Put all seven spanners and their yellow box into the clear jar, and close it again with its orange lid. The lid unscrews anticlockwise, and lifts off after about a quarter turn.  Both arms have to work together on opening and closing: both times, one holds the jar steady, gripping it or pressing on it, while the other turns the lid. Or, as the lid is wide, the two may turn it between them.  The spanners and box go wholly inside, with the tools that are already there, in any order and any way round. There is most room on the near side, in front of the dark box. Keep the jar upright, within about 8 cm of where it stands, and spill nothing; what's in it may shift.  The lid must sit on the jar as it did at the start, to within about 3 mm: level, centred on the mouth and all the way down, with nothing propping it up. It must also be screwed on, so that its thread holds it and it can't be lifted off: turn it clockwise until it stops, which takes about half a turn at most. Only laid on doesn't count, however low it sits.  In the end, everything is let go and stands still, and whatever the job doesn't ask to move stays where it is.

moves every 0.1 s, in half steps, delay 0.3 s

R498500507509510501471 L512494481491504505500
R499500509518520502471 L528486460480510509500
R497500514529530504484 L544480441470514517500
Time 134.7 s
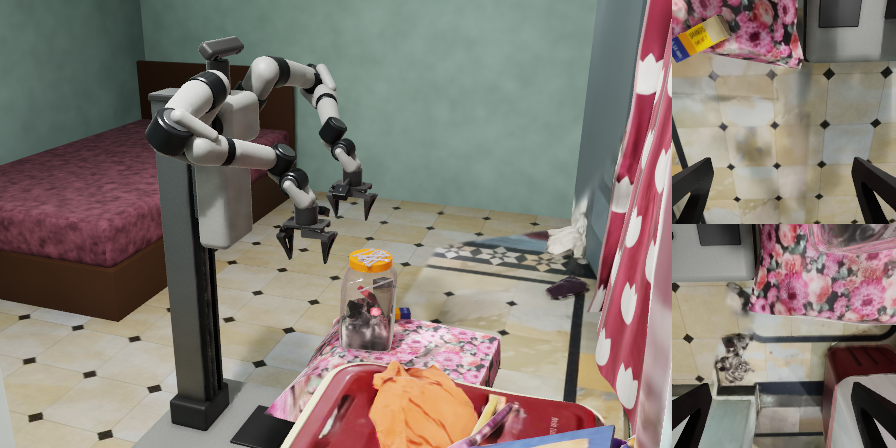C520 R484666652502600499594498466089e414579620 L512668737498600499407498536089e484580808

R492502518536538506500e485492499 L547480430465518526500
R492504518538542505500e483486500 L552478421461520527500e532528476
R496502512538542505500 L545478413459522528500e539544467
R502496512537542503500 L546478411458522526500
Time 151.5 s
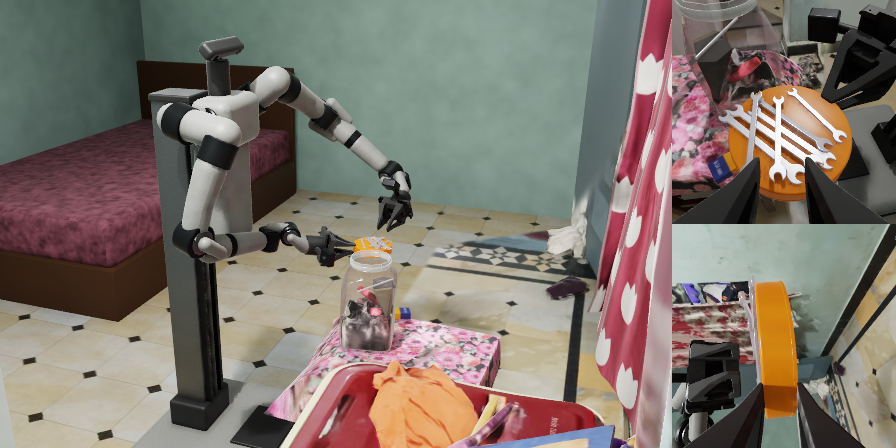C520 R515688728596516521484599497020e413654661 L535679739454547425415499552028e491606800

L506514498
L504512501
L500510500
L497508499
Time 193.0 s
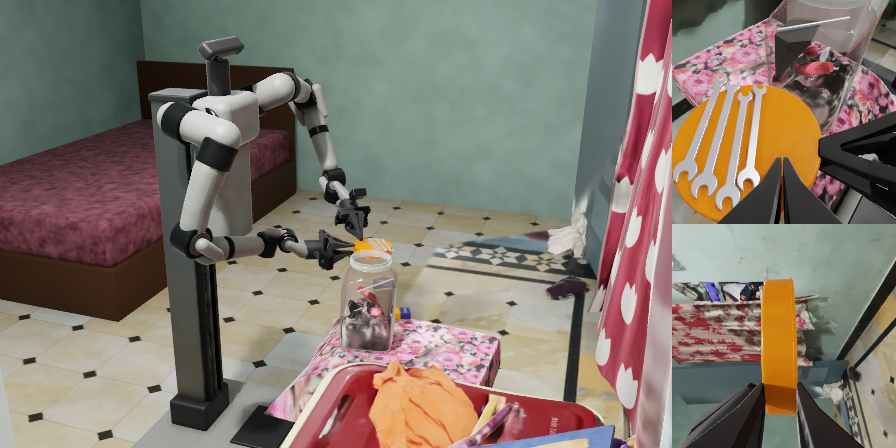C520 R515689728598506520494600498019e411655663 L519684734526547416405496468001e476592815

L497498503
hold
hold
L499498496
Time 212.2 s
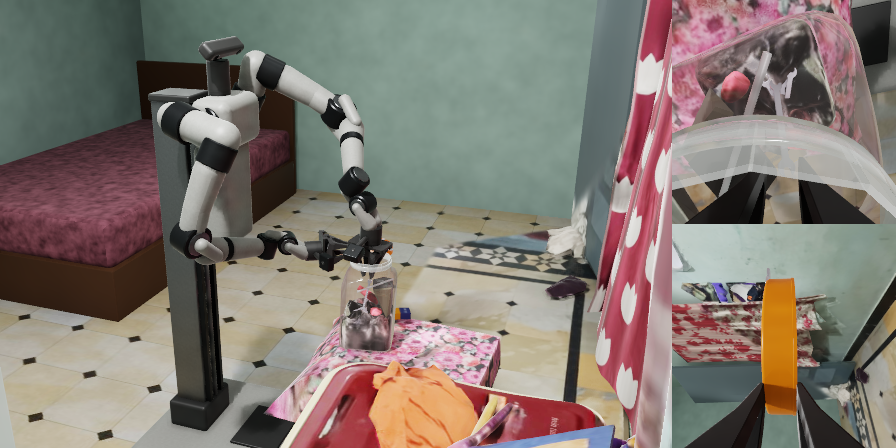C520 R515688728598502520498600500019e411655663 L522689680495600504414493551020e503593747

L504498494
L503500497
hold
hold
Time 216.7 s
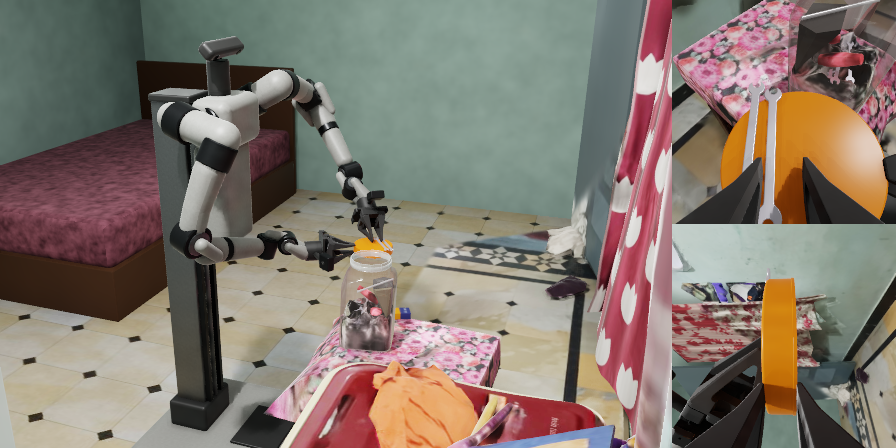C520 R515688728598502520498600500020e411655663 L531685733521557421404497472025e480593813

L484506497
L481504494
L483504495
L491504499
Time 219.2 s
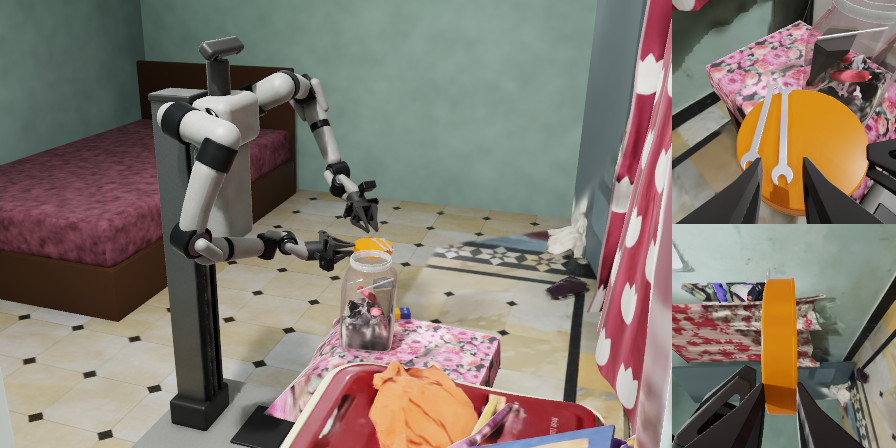C520 R515688728598502520498600500020e411655663 L528680740536548420409499459025e476590816

L499512492
L498512494
L497510497
L497508499
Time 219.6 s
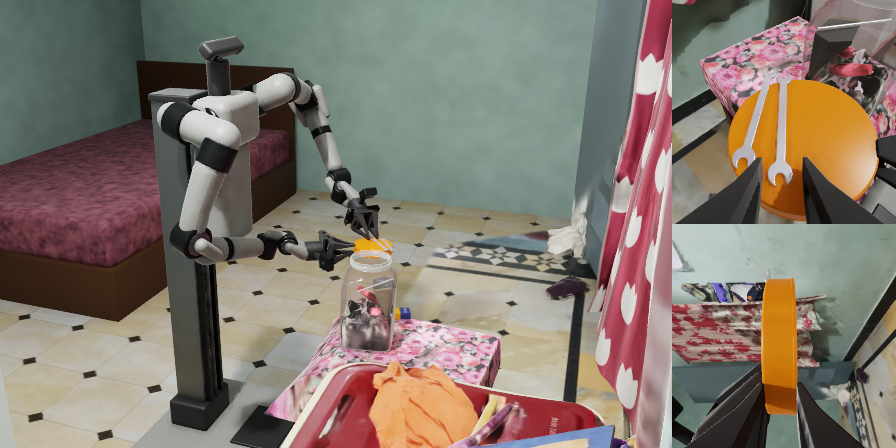C520 R515688728598502520498600500020e411655663 L529685738534547419409497459025e477594815

L497508499500504500474
L496506499500504500474
L492506496501504502487
L495504498503504501487
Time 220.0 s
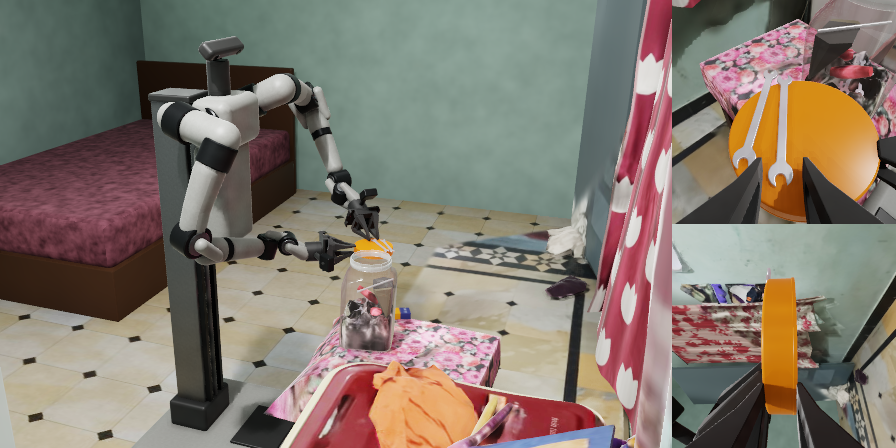C520 R515689728598502519498600500019e411656663 L529685738535546418409497460019e477595815

L492504496503504501487
L492492496
L497478499
L497454497
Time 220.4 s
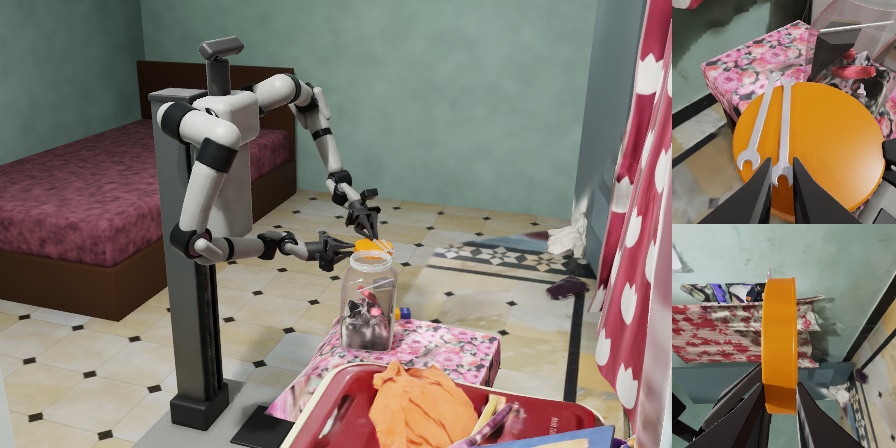C520 R515689728598503520497600500019e411656663 L530686738535546418408497460013e477595815

R499504498 L500438500
R499508496 L509452501
R499508496 L510480503
R499508496 L503496501
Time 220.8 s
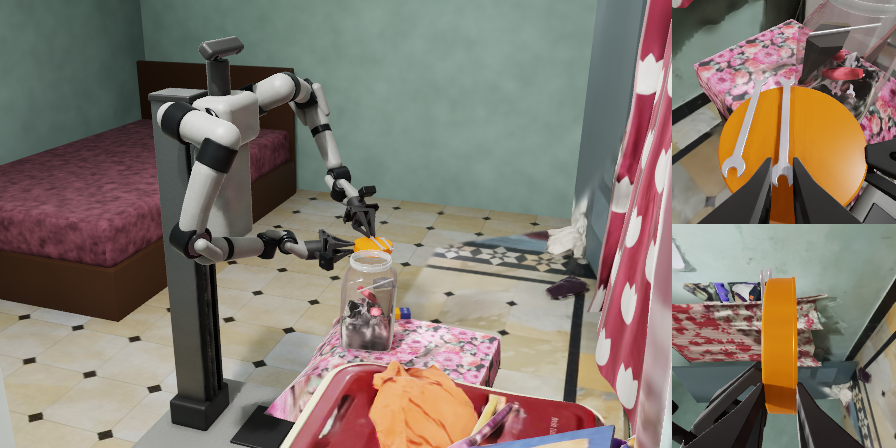C520 R515688729598501520498600501019e411656663 L527681737532547418408496462013e476592815

R499504496
hold
R499504498
hold
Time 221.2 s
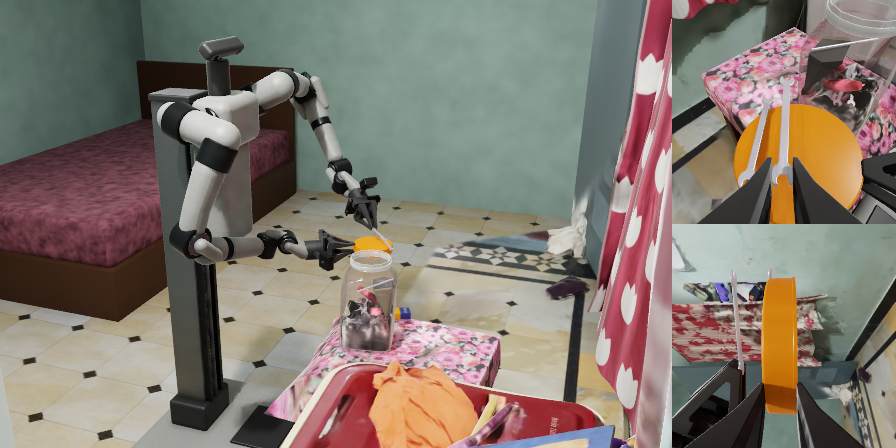C520 R515688729598501520498600501019e411656663 L529677737533547418408498462013e476587816

hold
L498482484509506501490
L495466468520512501490
L499432439531522497490
L502420431543528495490
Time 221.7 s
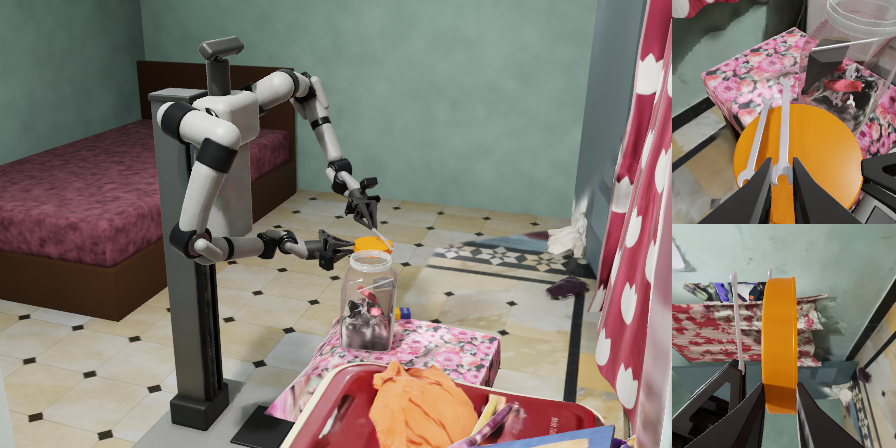C520 R515688729598501520498600501019e411656663 L528677737532549419408497462013e475586816

L500412423544530497490
L503414420543530495490
L497420416542530497490
L494424413540530498490
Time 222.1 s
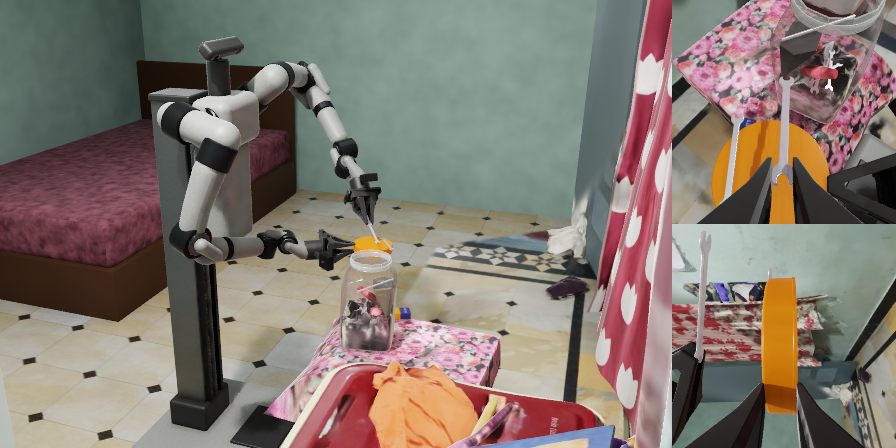C520 R515688729598501520498600501019e411656663 L525668728519570431403501475013e476579814

L493428411540530498490
L491432412542530499490
L495444412542530499490
L499450409539532496490
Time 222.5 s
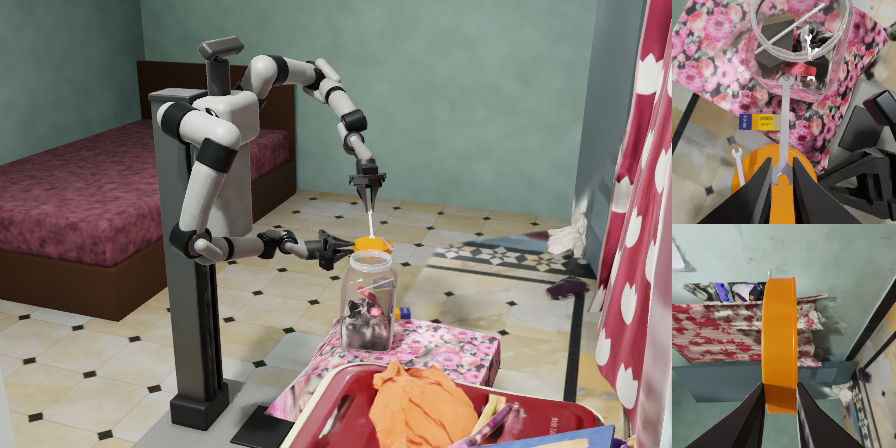C520 R515688729598501520498600501019e411656663 L524655713506589455400504496013e486576804

L495486412537528497490
L494518415537526497490
L495550427525520497490
L496568442514514497490
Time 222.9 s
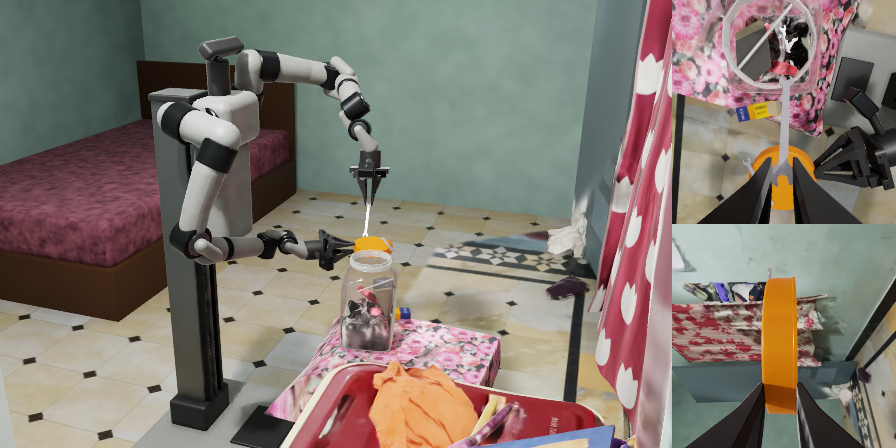C520 R515688729598502520498600501019e411656663 L523646698497599484401500517013e499573780

L499578462506506500490
L501584474
L501582474
L505582473
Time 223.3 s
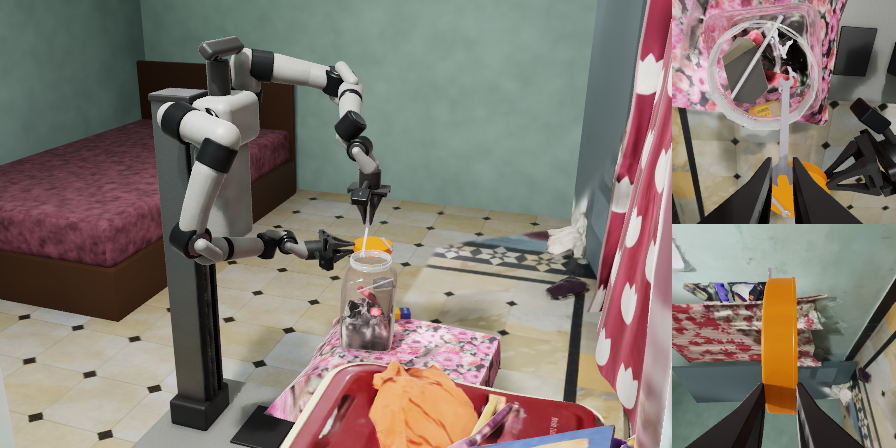C520 R515688729598502520498600501019e411656663 L521657686497600501404496527013e503575757

L503582473
L503580473
L503570478
L501560480
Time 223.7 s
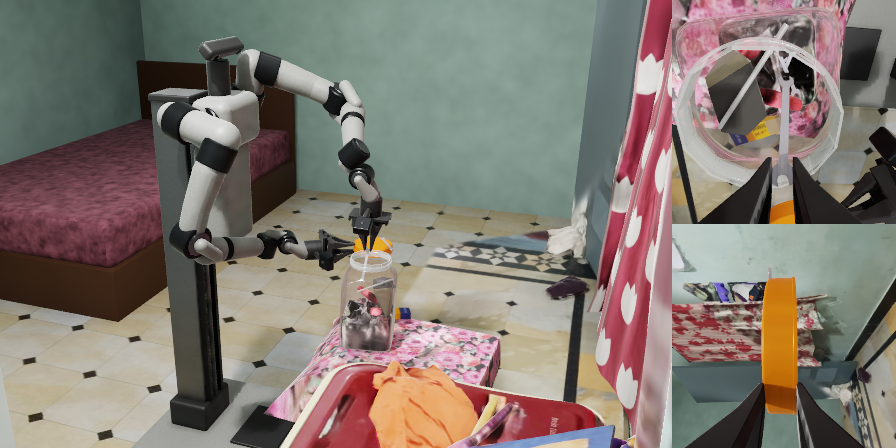C520 R515688729598502520498600501019e411656663 L522674683495600503404495527013e504586751

L505540483
L505528485
L507512489498504494514
L508504493498504494506
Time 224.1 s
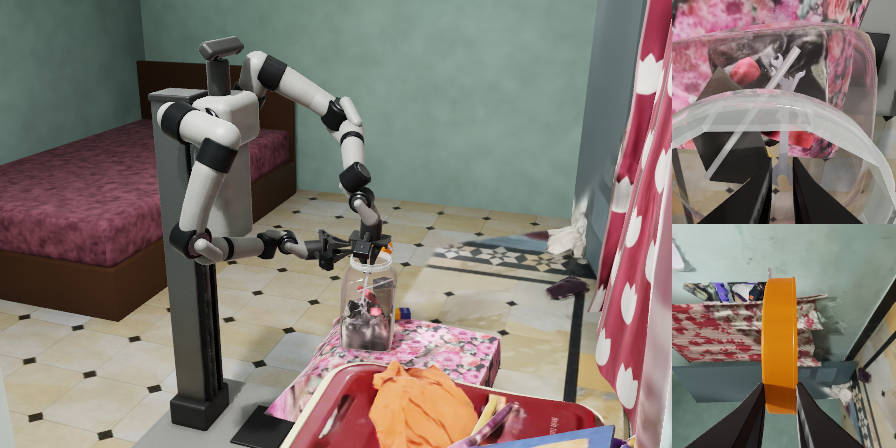C520 R515688729598502520498600501019e411656663 L521687680495600503404494527013e503595747

L508498493499502496505
L508498493
L506498493
L509498495
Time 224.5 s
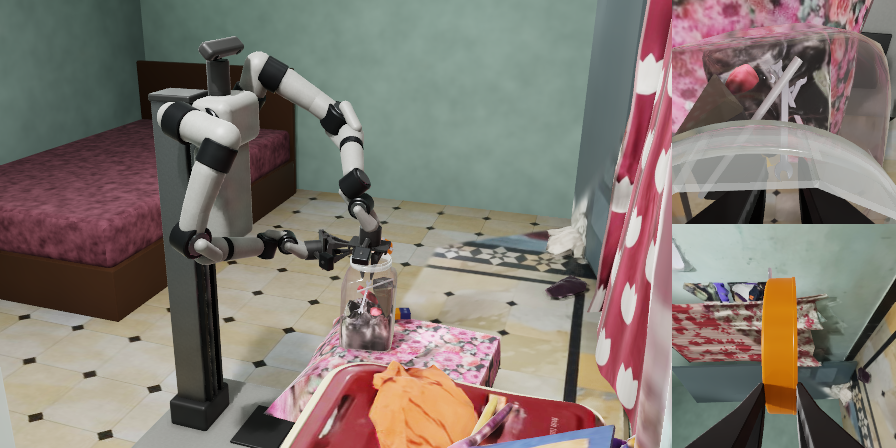C520 R515688729598502520498600501019e411656663 L521690679495600503404494527020e503597745

L507498495
L505498496
hold
hold
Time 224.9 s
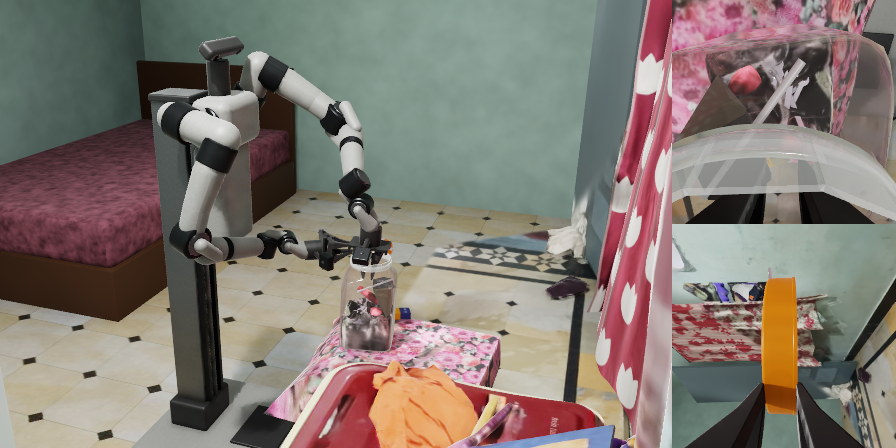C520 R515688729598502520498600501019e411656663 L522690679496600503404495528020e503597745

L501480504
L501458508
L497428516
L501412525
L505406537498494501500
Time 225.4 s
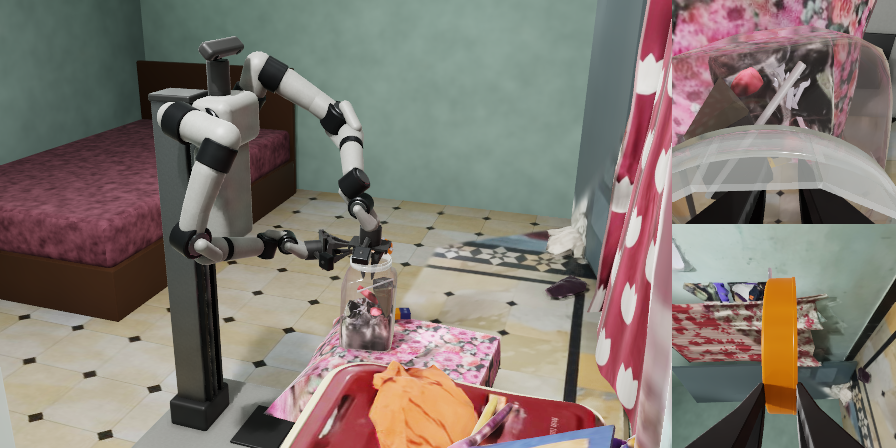C520 R515688729598502520498600501019e411656663 L521688678496600502404496529020e503596746

L503408544492492501500
L509440571477486502500
L521466592467478502500
L524508613459472504500
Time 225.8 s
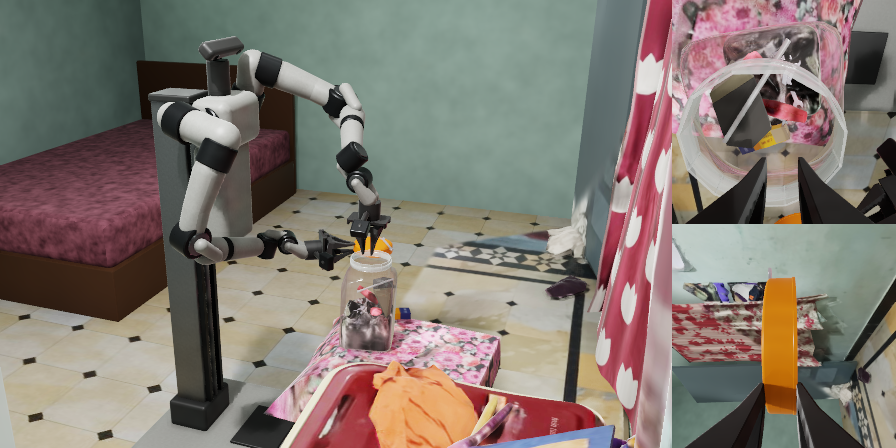C520 R515688729598502520498600501019e411656663 L521671681497600499404497529020e504587755

L521536616455472506500
L513546612454472508510
L515544612456472508510
L518538608453472505507
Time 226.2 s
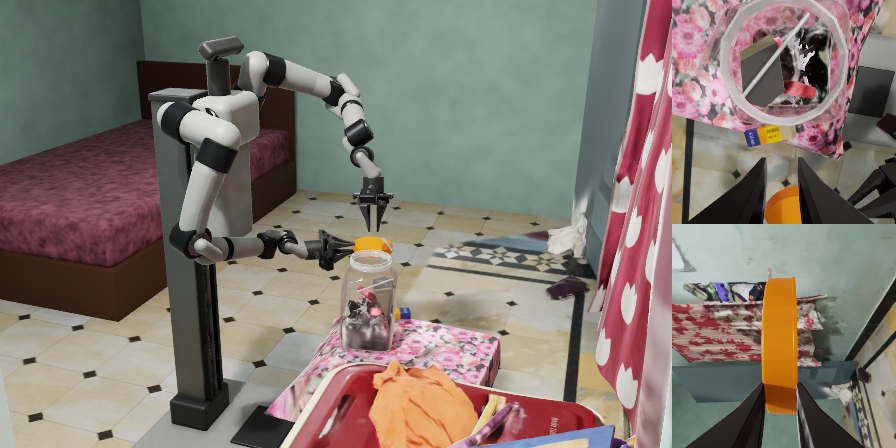C520 R515688729598502520498600501019e411656663 L526664696501596471402506517020e500585782

L516540607453472505500
L515542610453472506500
L519542610455472506500
L515538594462476506500
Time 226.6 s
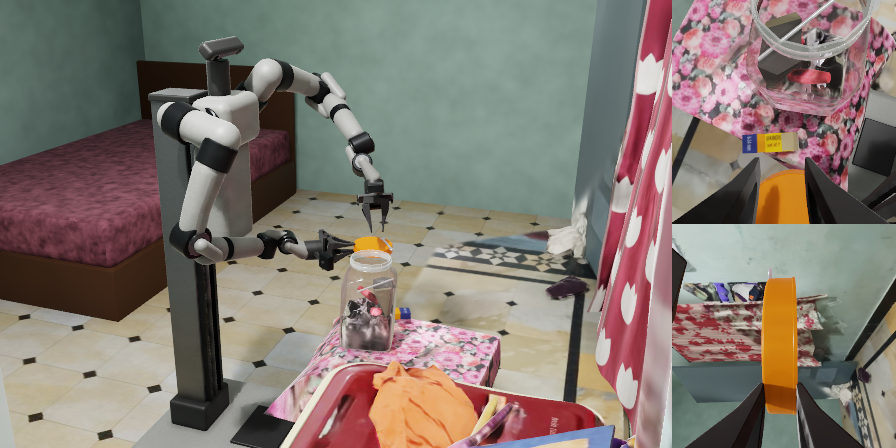C520 R515688729598502520498600501019e411656663 L530671715506579439400506498028e486586806

L510534579468480505500
L503522550476488505500
L499516532482492504500
L498506513491496503500
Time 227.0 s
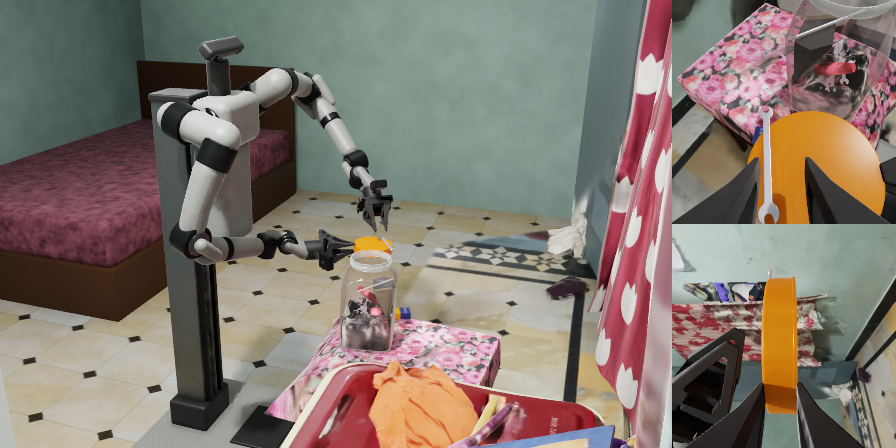C520 R515688729598502520498600501019e411656663 L534677734518557419402502479028e479588814

L499502504
hold
hold
L503510490497500503500
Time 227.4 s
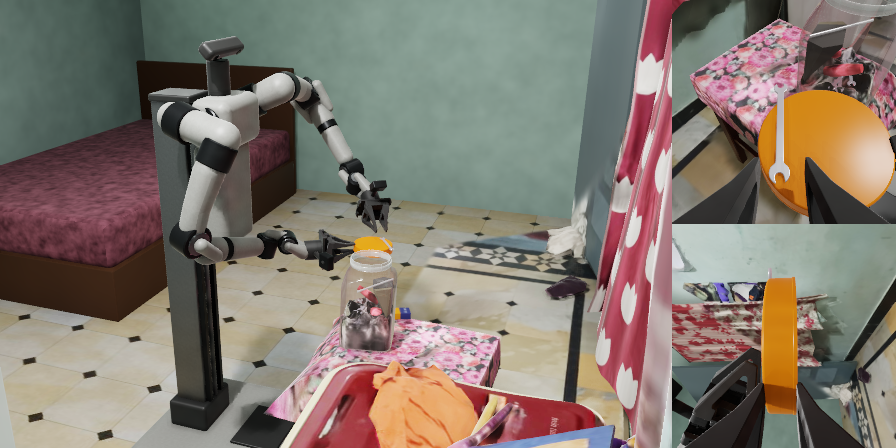C520 R515688729598502520498600501019e411656663 L534680740522548415403498474028e478591815

L505522479493500505500
L501526480495500504500
L496524489
L497516499
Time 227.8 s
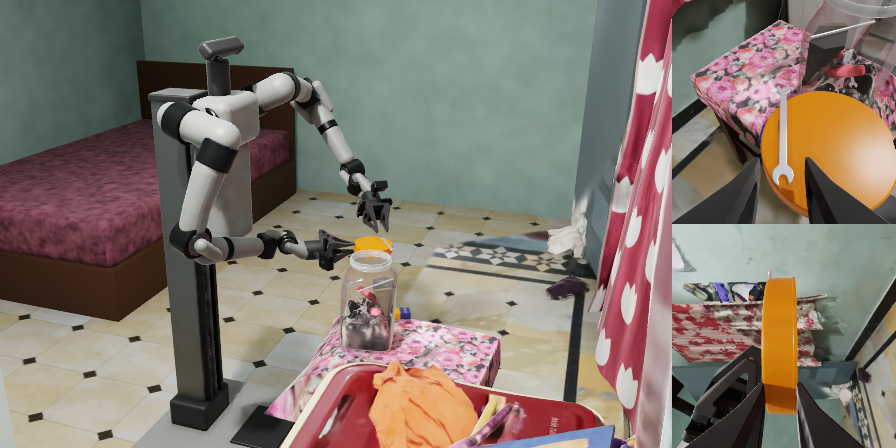C520 R515688729598502520498600501019e411656663 L536681739522548415403498474028e478592815

L499512503
L497508497
L497508499
L497506499500502500471
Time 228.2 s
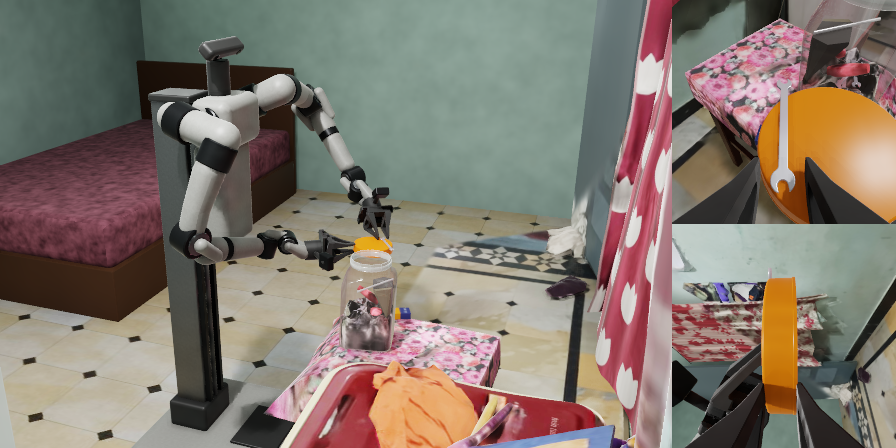C520 R515688729598502520498600501019e411656663 L536685738522547414404495473028e479597814

L497504499500502500471
L496502499500502500484
L496502499500502500488
L496502499500502500488
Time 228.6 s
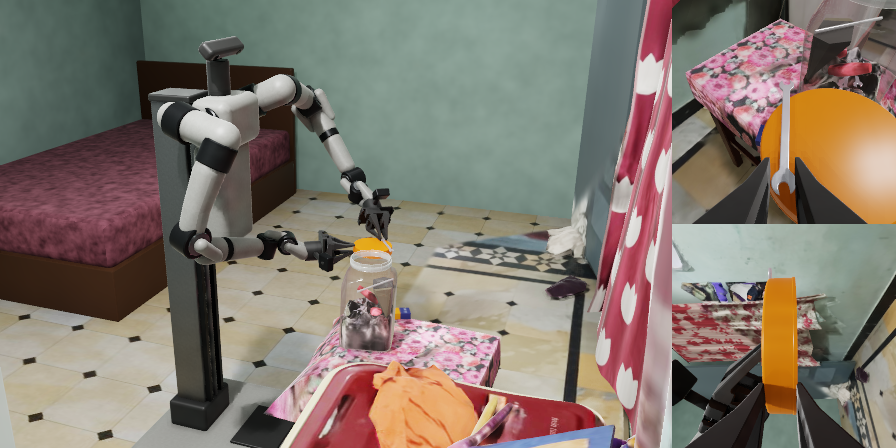C520 R515689729598502520498600501019e411656663 L536685738522546414404496473014e479598813

L496502499500502500488
L497490499
L497478499
L500454500
L503436503
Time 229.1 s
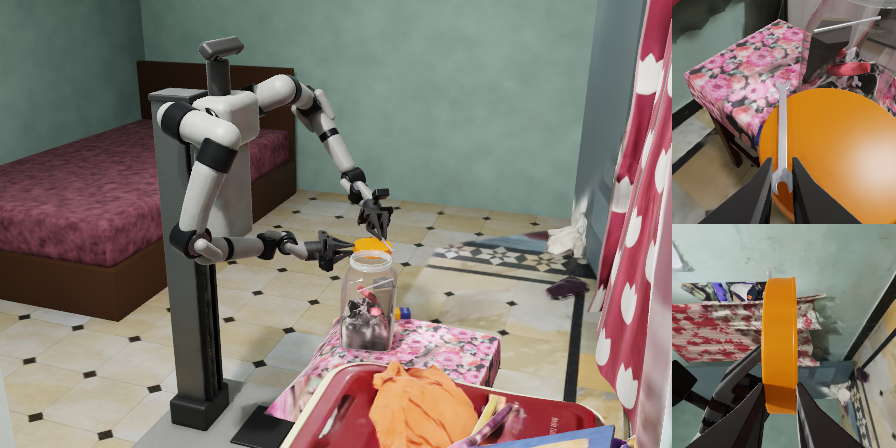C520 R515689729598502520498600501019e411656663 L536685738521546414404496474012e479597814

L508456505
L506484504
hold
hold
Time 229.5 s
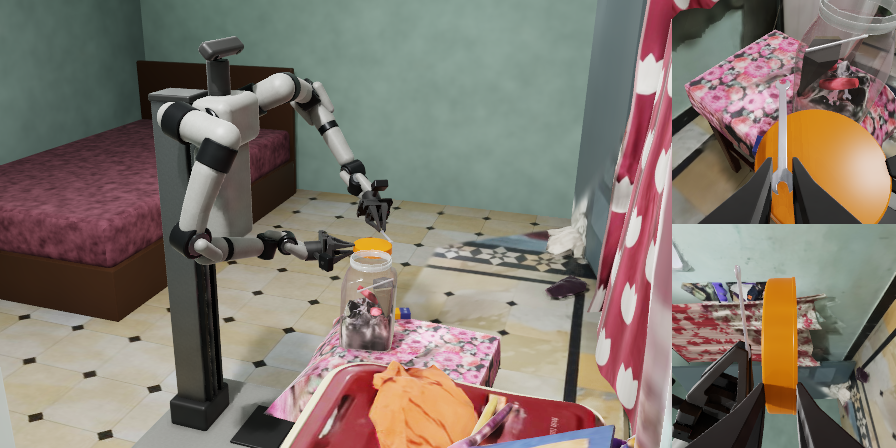C520 R515688729598502520498600501019e411656663 L535677737520545413403496475012e478592815

hold
L494484485511504502490
L489466466522508501490
L489430436531518493490
L493418428541522489490
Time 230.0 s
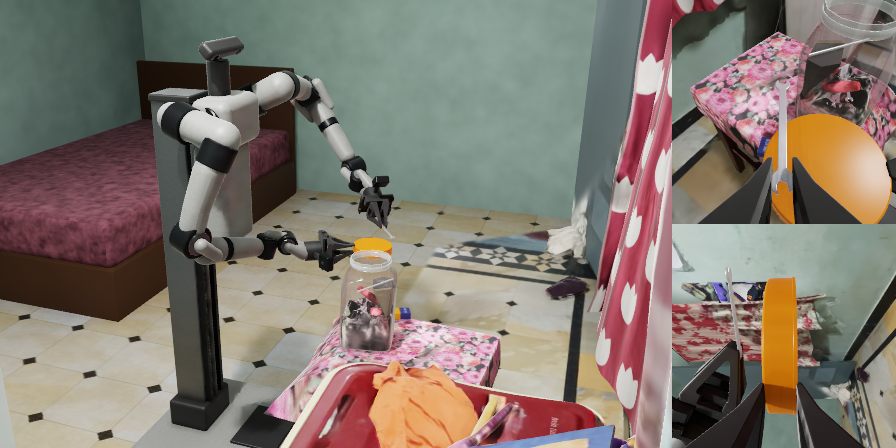C520 R515688729598502520498600501019e411656663 L535677737520548414403496475012e478589815

L490416421545524490490
L485424418546524492490
L481428407544528492490
L480432405542530493490
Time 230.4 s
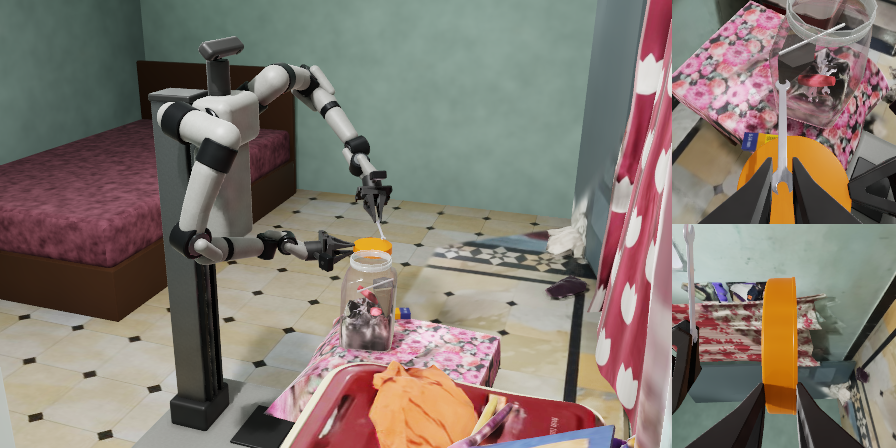C520 R515688729598502520498600501019e411656663 L531667726509568428401500487012e479581813

L481440402542530493490
L477448402542530493490
L479464403542528493490
L476480406545528494490
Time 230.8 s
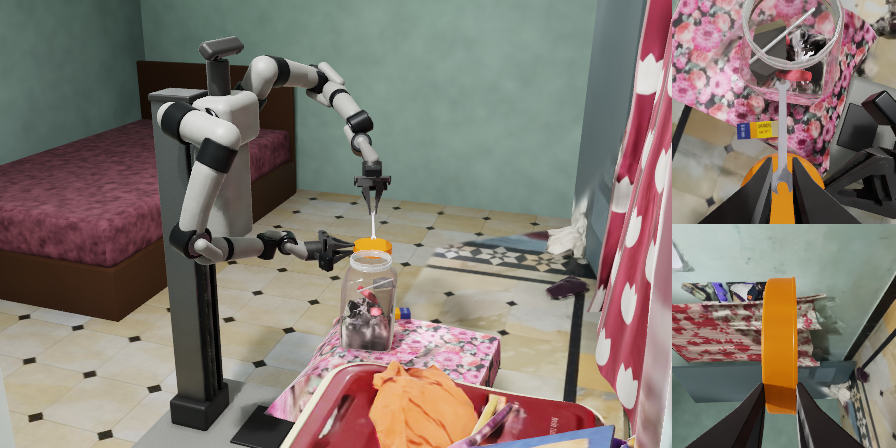C520 R515688729598502520498600501019e411656663 L525656711499589455400502505012e489579802

L479512408539526496490
L484534410534524494490
L493560434524516495490
L495574453514510497490
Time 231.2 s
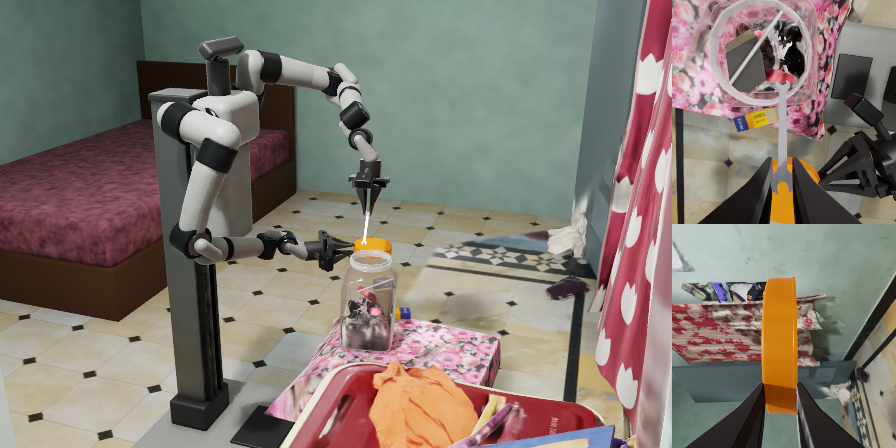C520 R515688729598502520498600501019e411656663 L521652693495599485403499524012e501578776

L502580471506504498490
L505584483
L506582483
L508580482
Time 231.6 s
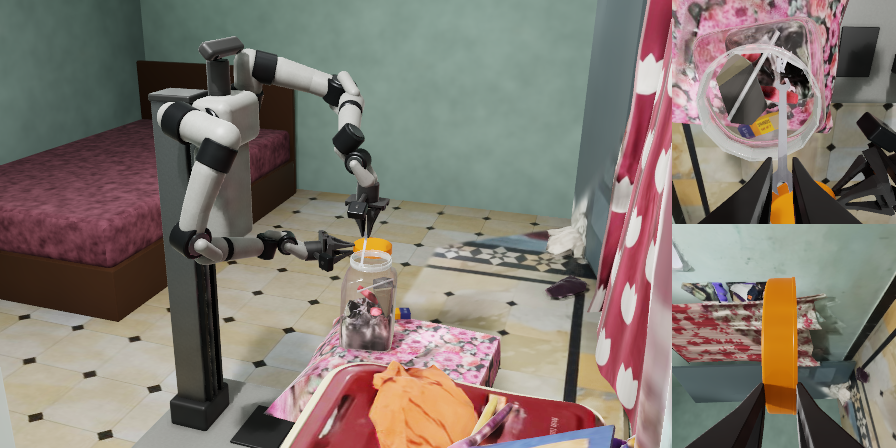C520 R515688729598502520498600501019e411656663 L520664682497600502405496532012e504581754

L505572483
L503560486
L506540487
L507528489
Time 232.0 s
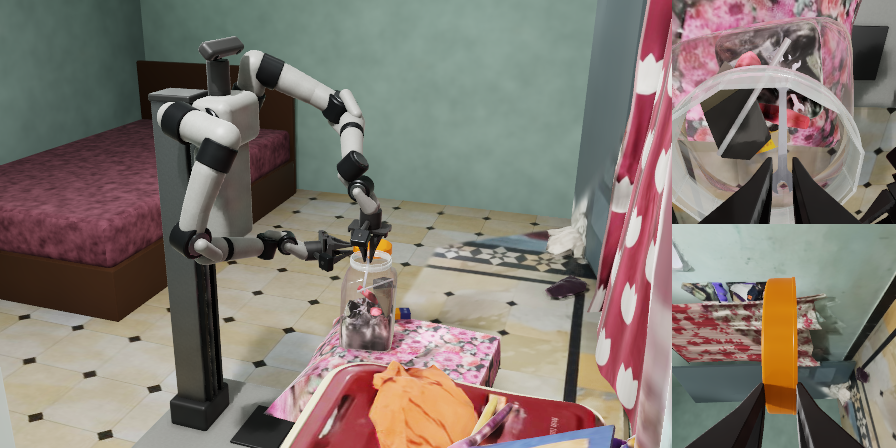C520 R515688729598502520498600501019e411656663 L521681680496600503405495531012e504591749

L505512492497502497514
L504504494497502497507
L507500495499502496505
L507500495
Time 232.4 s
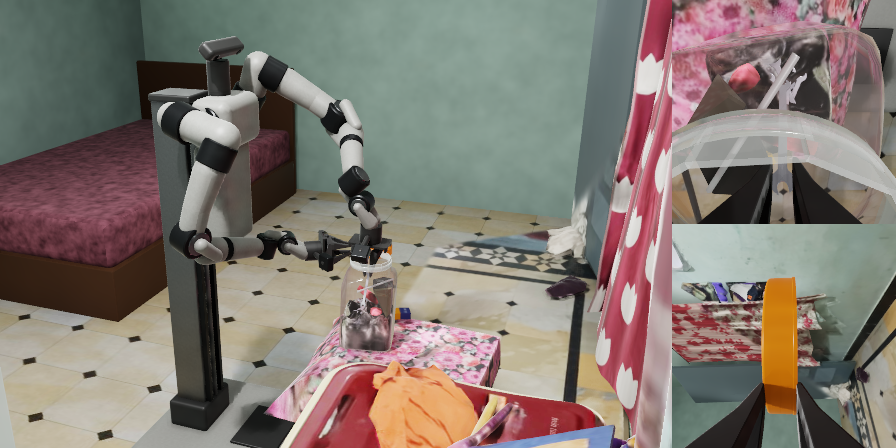C520 R515688729598502520498600501019e411656663 L522689679495600503405495531013e503597746

L505500496
L505500496
L506500498
hold
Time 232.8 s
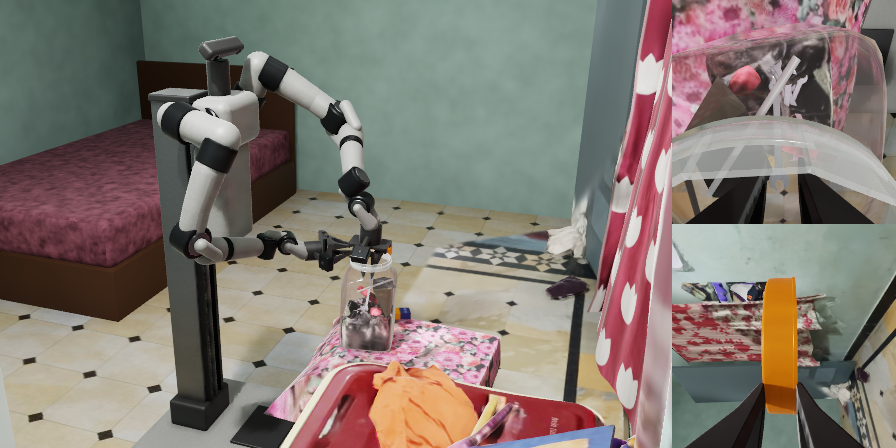C520 R515688729598502520498600501019e411656663 L522689679496600502405495532019e503597746

hold
hold
R490488489499496503490 L499478503
R478476480498494507490 L496458506
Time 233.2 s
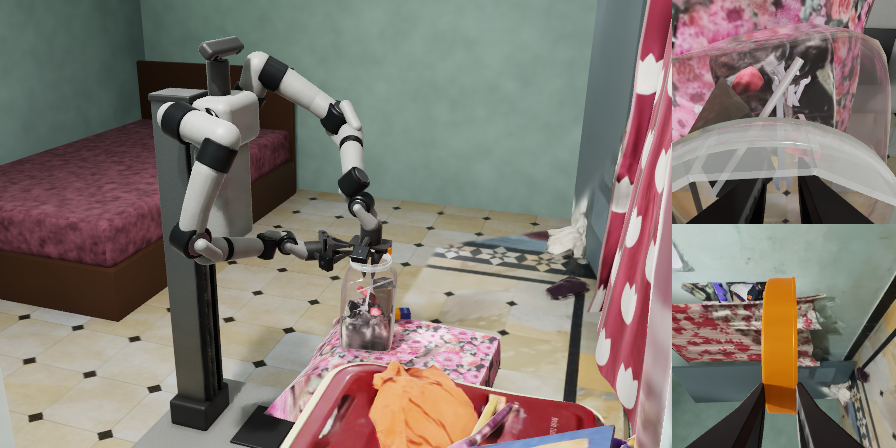C520 R515688729598502520498600501019e410655662 L522689678497600502405496532019e503597746

R461468463494488513490 L492428507
R448468451493484515490 L496412518
R442470434492484514490 L497402522
R438478431491484512490 L497402522499496503500
R433488427493482509490 L512418545491484503540
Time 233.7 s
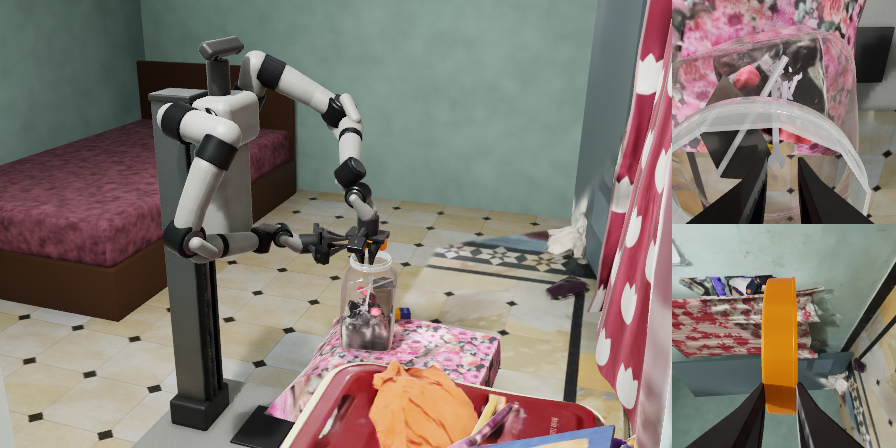C520 R510681724597506525494600500019e408650653 L520680679498600501406497535019e504592749

R432492420496482506490 L529432568484472504540
R432494412497482503490 L555464599479458501539
R432494408496482501490 L561492610474452503520
R438496401496486499490 L549520605474450503509
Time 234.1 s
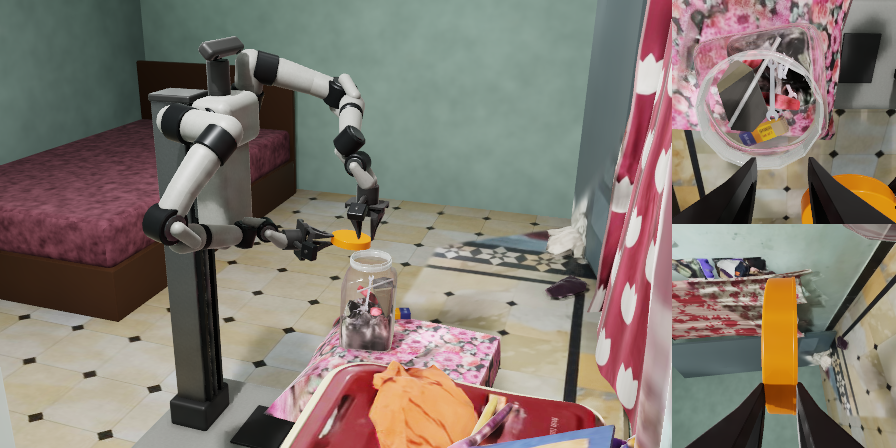C520 R497675711592513537487599496019e402633635 L521662683497600495405499530042e504582759

R440496401496488499490 L539534594474452503500
R446496398496488499490 L518548572474454503500
R449496397498488501490 L509558560475454501500
R453498394497490499490 L499572549477456500500
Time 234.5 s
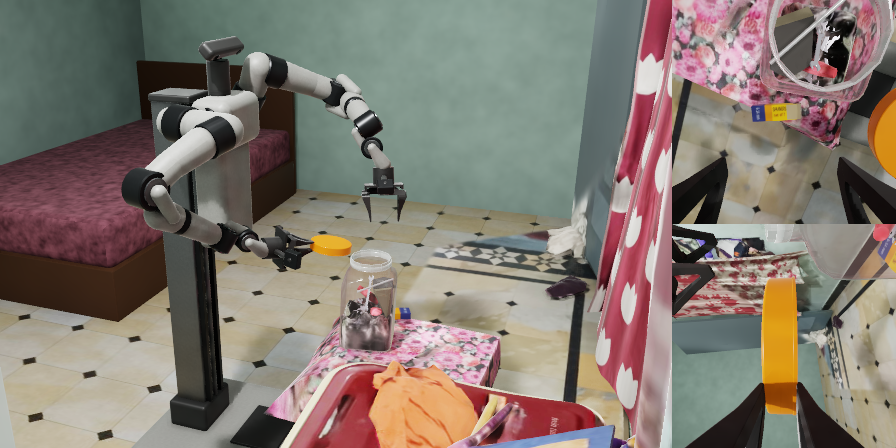C520 R484673694587513547488599495019e397609623 L534659702504597476400503497070e501587784

R454504391496492499490 L494578541477456500500
R462500407498494501490 L489580534478456497500
R469498420498496501490 L484582527479456495500
R477498444 L480584520480456497500
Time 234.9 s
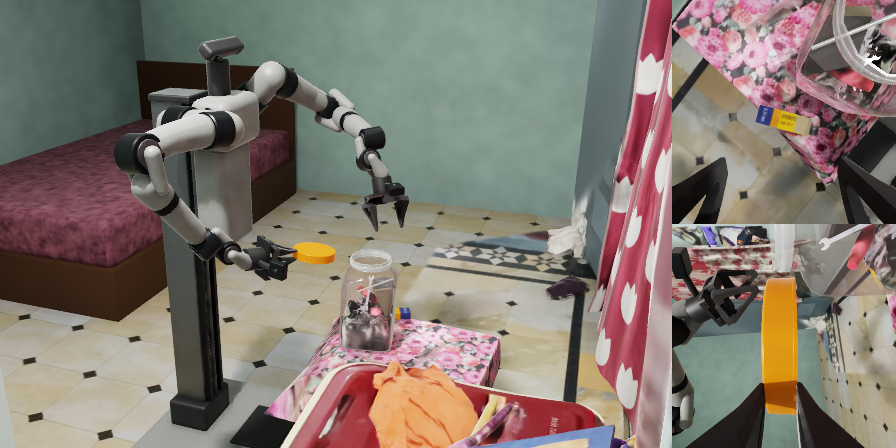C520 R474672675583512555489599494019e397589620 L538670712517590461406503465071e494600798

R485500459497498499490 L482584520478458497500
R493498481 L487550511487476500500e397670504
R498498490 L482558509493474498500e352712467
R501498496 L464578494483464500500e338692440
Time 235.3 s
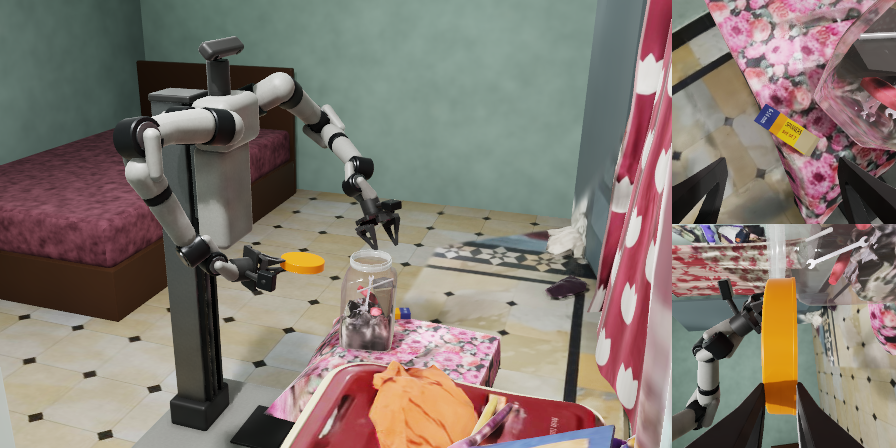C520 R468672662581513557489599493019e397582620 L537685716535582455422499438071e484614803

R501498496 L442612492479458508500e342646424
R501498496 L453602487482460504500
R499498496 L479574478484460497500
R499500496 L490566478485460495500e402556395
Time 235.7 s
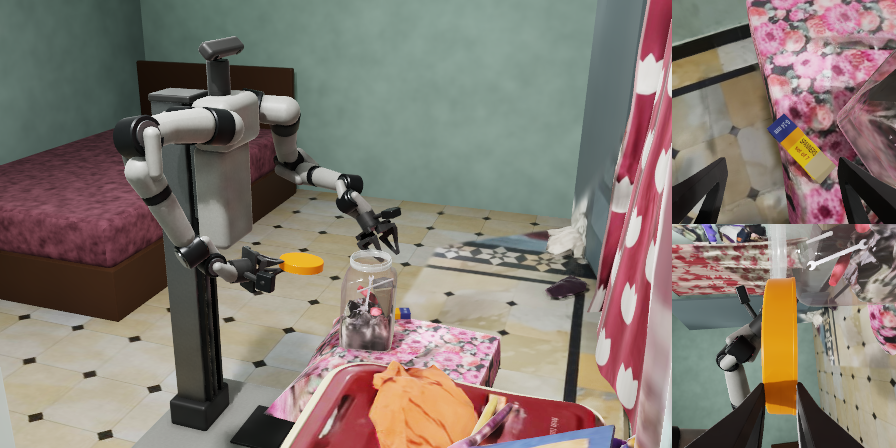C520 R468672660581513557490599493019e397581620 L537696718551575458438498422071e461645798

L485562478486464497500
L480558480489472500500
L490538489493480498500
L497522491495486498500
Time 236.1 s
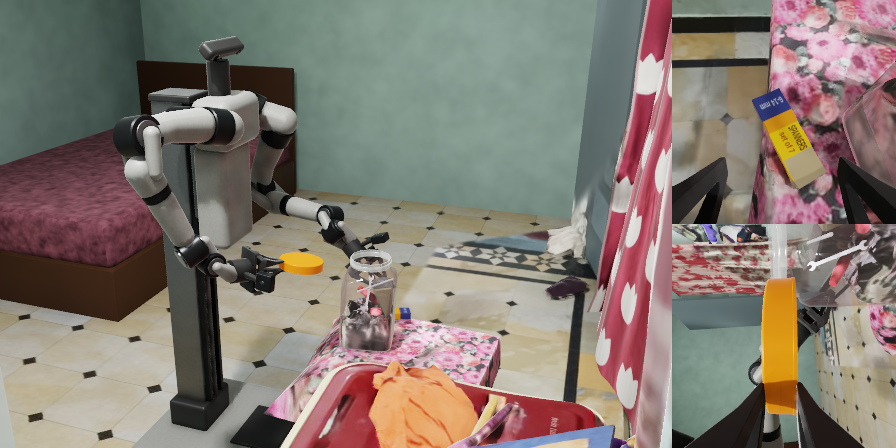C520 R468672660581513557490599493019e397581620 L532712715563570467461491408071e440659781

L499510496497492499500e476504464
L497504499e482504475
L497502499
hold
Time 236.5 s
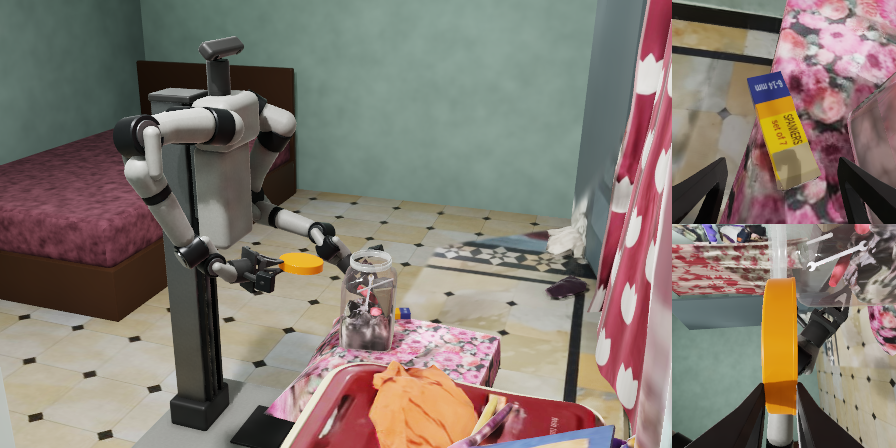C520 R468672660581513557490599493019e397581620 L531720713568568473473489404071e433662771

hold
hold
hold
hold
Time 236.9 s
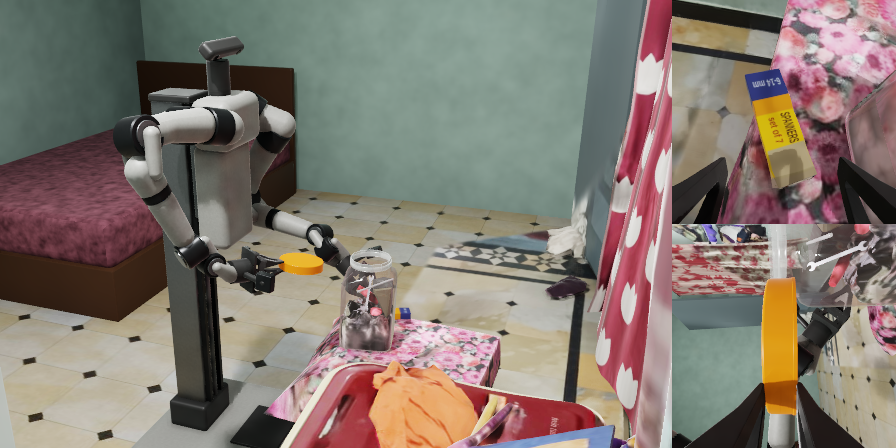C520 R468672660581513557490599493019e397581620 L530720712569568473475487404071e431663768

hold
hold
L503512497
L506522493
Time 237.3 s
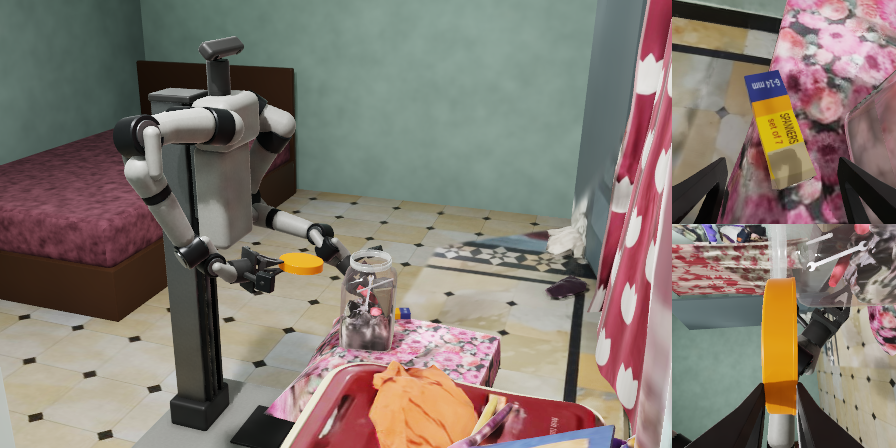C520 R468672660581513557490599493019e397581620 L530720712568568473474487404071e431663767

L510538492503498501500e499504456
L520538486501496497500e501504440
L517534481499494498500
Re500500500 L505520485e516500490
L510514492
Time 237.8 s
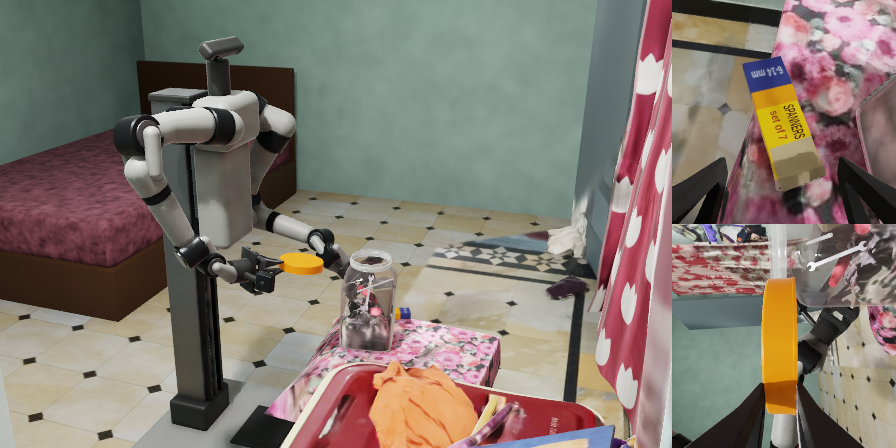C520 R468672660581513557490599493019e397581620 L532726712568569474474489404071e431663764

L515512494
L506516493500496500500
L504508511508496497476
L505504530515498494476
